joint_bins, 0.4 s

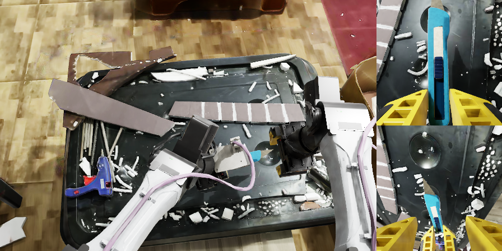R joints -3 102 98 -79 -15 76, 350 -169 151, 12 26 -96, -97 -18 -17, 52. L joints -28 96 71 -34 17 43, 344 -42 96, 30 -49 -82, -94 -29 -17, 23. Camera 71 17 866, 44 2 -90, 2 -100 -2

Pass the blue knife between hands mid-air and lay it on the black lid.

128 128 128 128 128 128 139 125 134 136 124 131 136 43
